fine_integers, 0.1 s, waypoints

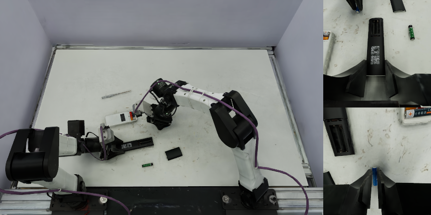R 296 21 21, -13 46 -88, 99 13 -8, 9. L 203 172 19, 21 -92 -32, -97 -23 3, 40. Camera -164 12 939, 51 0 -86, -1 -100 0
29648,2074,2127,-17959,-20080,-3730,888,20334,17209,1898,16478,-12713,11522,4000

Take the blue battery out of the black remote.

31036,1871,1666,-18322,-20324,-4291,0,20330,17202,1900,16463,-12724,11530,0
